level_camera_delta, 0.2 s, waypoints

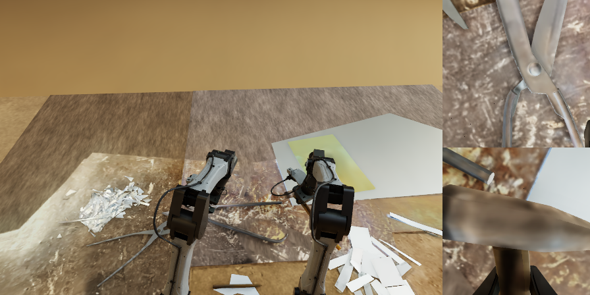R 315 922 709, -12 98 17, 86 2 51, 20. L -56 892 678, -33 94 7, 28 2 96, 98. Camera 1016, 0 67 74, 100 0 0

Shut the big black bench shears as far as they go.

R517511508498515499480 L512512513502486500500
